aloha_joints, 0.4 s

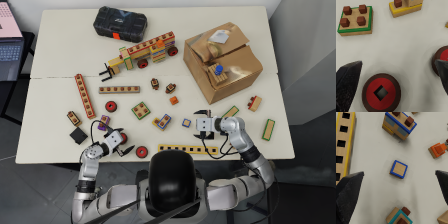R joints -27 -59 12 -23 13 25 65, 272 -105 105, 21 69 -69, 96 -3 27, 82. L joints 11 50 14 -23 -20 21 -55, 232 182 53, 48 -67 -57, -84 -55 -6, 82. Camera 14 3 1034, 32 0 -95, -2 -100 -1
[0.194, 0.876, 0.236, -0.399, -0.357, 0.374, -0.961, 1.00, -0.472, -1.038, 0.218, -0.402, 0.227, 0.441, 1.134, 1.00]

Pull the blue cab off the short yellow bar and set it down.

[0.194, 0.876, 0.236, -0.399, -0.357, 0.374, -0.961, 1.00, -0.926, -0.956, 0.606, -0.384, 0.036, 0.601, 1.296, 0.50]
